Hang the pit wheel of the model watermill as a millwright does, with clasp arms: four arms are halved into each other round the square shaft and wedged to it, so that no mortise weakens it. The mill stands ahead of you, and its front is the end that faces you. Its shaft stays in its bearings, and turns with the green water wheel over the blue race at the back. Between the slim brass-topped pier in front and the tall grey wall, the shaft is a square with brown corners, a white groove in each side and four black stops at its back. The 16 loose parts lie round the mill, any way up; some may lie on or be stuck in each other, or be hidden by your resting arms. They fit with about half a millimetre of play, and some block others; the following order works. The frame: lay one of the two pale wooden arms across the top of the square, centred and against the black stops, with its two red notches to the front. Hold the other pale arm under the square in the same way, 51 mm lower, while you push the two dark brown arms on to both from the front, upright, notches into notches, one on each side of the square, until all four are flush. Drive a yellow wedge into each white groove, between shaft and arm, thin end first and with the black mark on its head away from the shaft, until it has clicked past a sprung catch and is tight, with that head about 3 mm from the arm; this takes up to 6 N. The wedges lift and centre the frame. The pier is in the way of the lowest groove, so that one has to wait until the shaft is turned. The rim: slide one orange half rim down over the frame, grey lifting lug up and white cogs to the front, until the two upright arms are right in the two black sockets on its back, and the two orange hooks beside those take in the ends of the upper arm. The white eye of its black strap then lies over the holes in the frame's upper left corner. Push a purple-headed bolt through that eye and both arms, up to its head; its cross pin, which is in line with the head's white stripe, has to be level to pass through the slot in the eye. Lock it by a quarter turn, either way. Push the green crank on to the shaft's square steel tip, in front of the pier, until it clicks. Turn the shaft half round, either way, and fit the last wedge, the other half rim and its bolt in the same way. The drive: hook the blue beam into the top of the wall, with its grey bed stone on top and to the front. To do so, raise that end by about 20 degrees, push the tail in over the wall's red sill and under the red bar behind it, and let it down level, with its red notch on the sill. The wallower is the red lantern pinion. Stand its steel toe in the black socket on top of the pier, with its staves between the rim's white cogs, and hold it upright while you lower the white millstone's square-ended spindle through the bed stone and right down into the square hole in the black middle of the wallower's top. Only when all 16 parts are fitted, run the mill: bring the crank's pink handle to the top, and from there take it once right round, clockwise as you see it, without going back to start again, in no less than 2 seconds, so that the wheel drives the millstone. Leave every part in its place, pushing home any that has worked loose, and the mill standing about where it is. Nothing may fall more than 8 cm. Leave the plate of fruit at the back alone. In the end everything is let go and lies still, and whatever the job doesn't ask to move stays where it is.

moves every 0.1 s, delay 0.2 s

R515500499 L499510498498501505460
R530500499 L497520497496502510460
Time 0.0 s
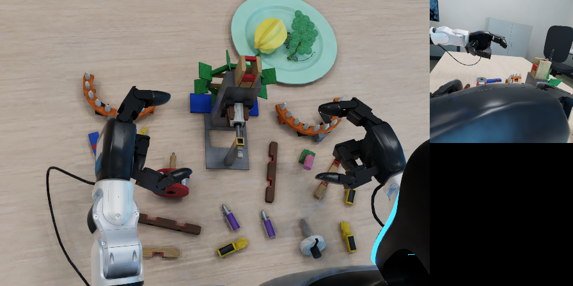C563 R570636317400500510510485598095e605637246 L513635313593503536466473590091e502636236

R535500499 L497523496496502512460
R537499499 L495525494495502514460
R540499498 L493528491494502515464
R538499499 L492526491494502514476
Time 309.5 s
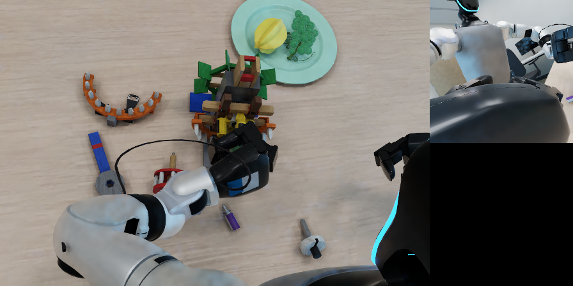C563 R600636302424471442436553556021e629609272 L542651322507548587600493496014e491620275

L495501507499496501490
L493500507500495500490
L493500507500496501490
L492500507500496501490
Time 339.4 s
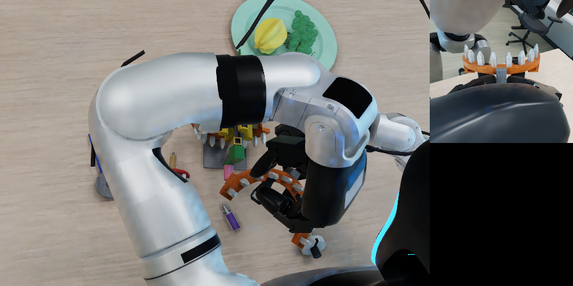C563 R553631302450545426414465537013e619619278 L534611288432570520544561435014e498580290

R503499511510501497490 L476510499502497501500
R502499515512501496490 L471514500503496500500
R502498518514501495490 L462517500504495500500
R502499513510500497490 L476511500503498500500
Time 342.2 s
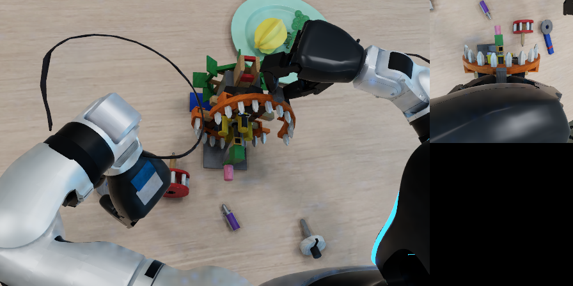C563 R551630333467594488406467505013e607611293 L489652296439578512554552434015e477598270

R498505507512500496491 L496503497
R498505506511500496491 L497502497e500491502
R499502504507500498491 L496502497e500491502
R499500502503500499491 L498503495
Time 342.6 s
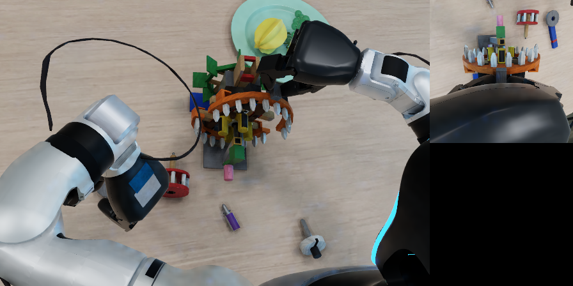C563 R550631335470595499405470501013e607611292 L489653296438578512553552433015e477597270

L498503495
hold
hold
hold
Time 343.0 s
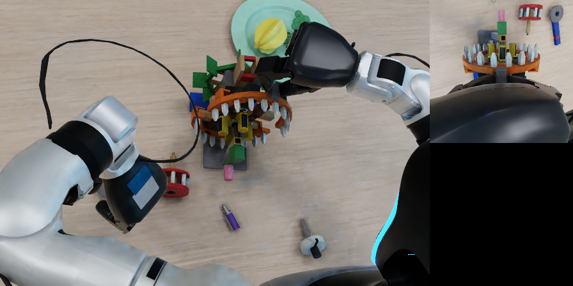C563 R550631335470595501405470500013e607611292 L488654295438578510554551433015e478596271

hold
hold
hold
hold
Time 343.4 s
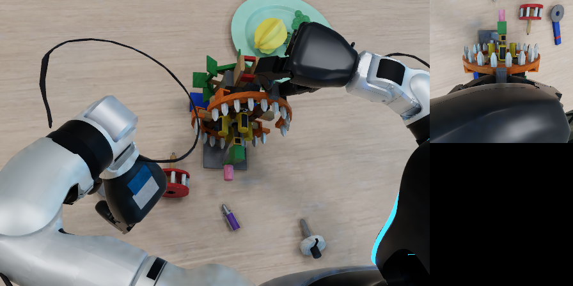C563 R550631335470595502405470500013e607611292 L488653295438578510554551433015e478596271

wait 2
R499502502501501500491
R498505503503501500491
R498507504504502500491
R498509503503502500491
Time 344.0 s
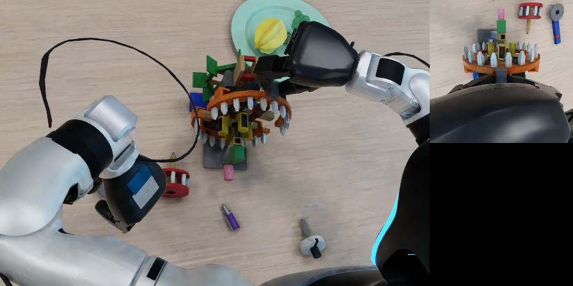C563 R549631336470595504405470500013e607611292 L488653295438578510554551433015e478595271

R499506501
R499503500
hold
hold
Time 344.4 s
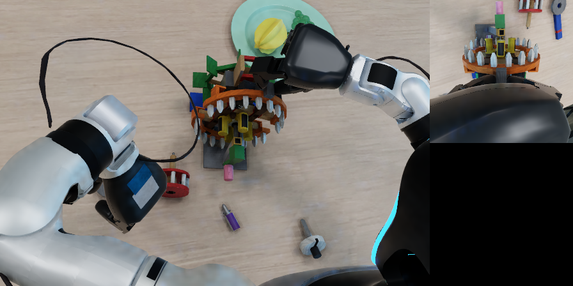C563 R549633337470595507405470501013e606612292 L488653295438578510554551433015e478595271

hold
hold
hold
hold
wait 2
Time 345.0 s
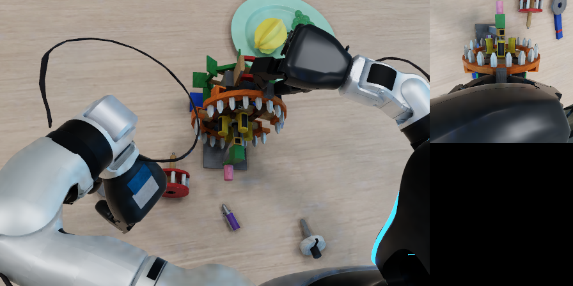C563 R549633337470595507405470501013e607613292 L488653295438578510554551433015e478595271

R500501499502501500491
R500502498503501500491
R499503499503501500491
R499503501
R499505502
R498506500
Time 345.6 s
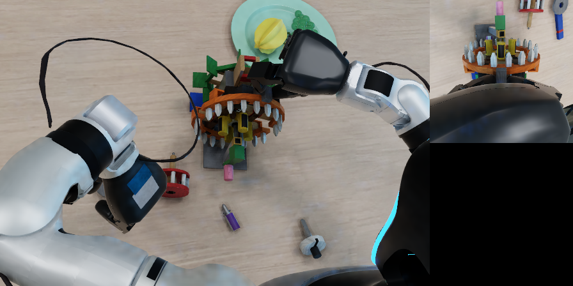C563 R548635336470595509405470501013e607614291 L488653295438578510554551433015e478595271

R499507501
R498508501498500500491
R499506501
R500503501
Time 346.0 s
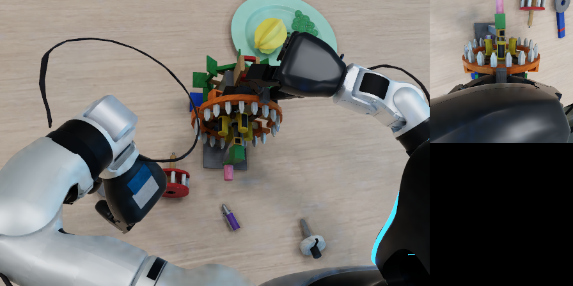C563 R548637336470595509405469502013e606614291 L488653295438578510554551433015e478595271

hold
hold
hold
R499502500
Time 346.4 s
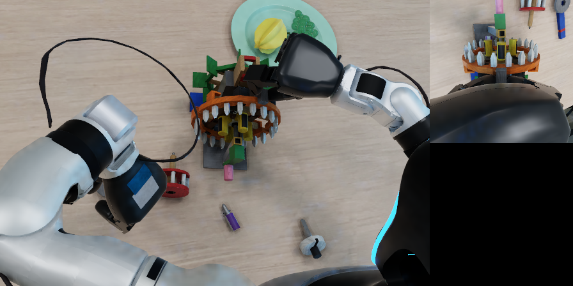C563 R548638336469595508405469502013e606615291 L488653295438578510554551433015e478595271

R499503501
R498504501
R498505501
R499503501
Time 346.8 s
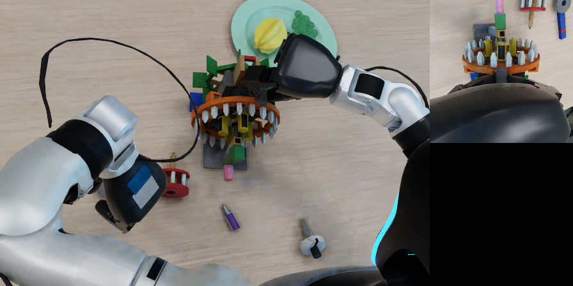C563 R547639336470595508405470502013e605615291 L488653295438578510554551433015e478595271

hold
hold
hold
hold
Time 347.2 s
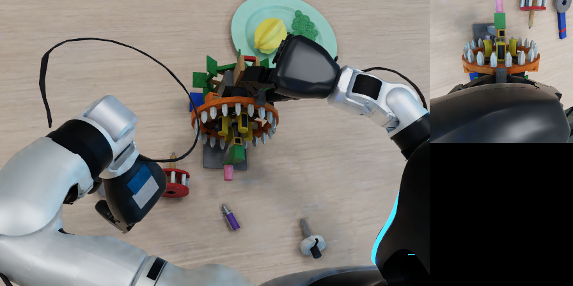C563 R547639337469595508405469501013e605615291 L488653295438578510554551433015e478595271

hold
R500501500499500499521
R500501500499499500521
R500501500499499500517
R500498500500500500511
R500498500501500500508
R500498500501500500507
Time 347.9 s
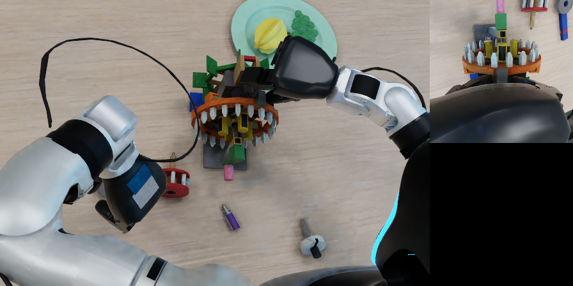C563 R547640337470595507405470501022e605615292 L488653295438578510554551433015e478595271

R501499501500500501506
R501499501500500500505
R501500501500500500505
R503494500500500500505
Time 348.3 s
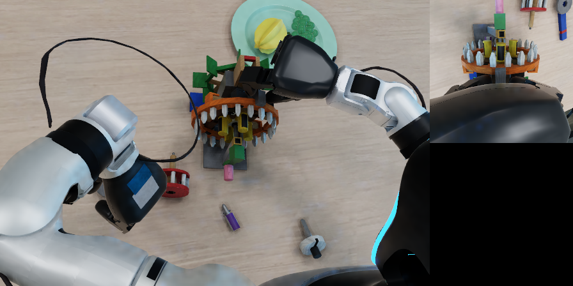C563 R547640337470595507405470501024e605614292 L488653295438578510554551433015e478595271

R505488500500500500505
R508478496500499500496
R509470492501498501500
R505485480505495500500
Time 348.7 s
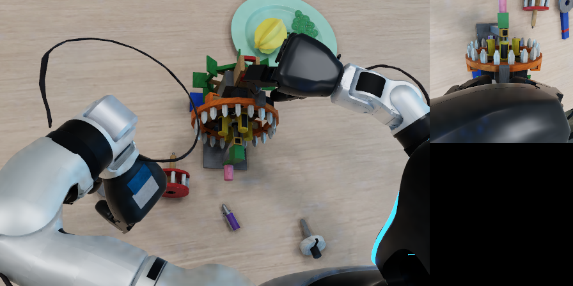C563 R549637337472596508404471501024e607614291 L488653295438578510554551433015e478595271

R499504470508493499500
R497516466509492497500
R496517469511492497500
R495519469511492497500
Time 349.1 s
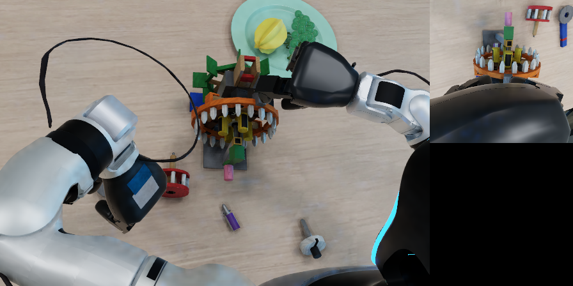C563 R551636328473595512404473493024e612615287 L488653295438578510554551433015e478595271

R495522469511492497500
R495523468510492496500
R495523468510492496500
R495524468510492496500
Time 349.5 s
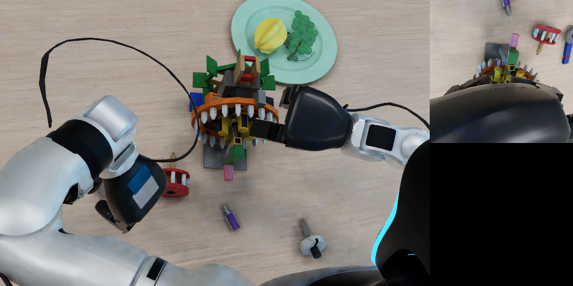C563 R550645316474594521404478480024e617621279 L488653295438578510554551433015e478595271

R496525467510492496500
R496525466510492496500
R495525466510492496500
R494525466510491496500
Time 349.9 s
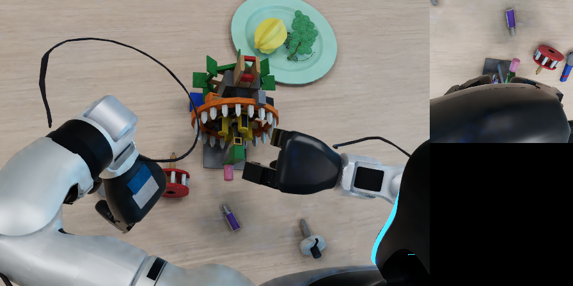C563 R550652306476593529406484471024e618624272 L488653295438578510554551433015e478595271

R494525466510491497500
R494524468508492498500
R495517475506494499500
R494517481504495499500
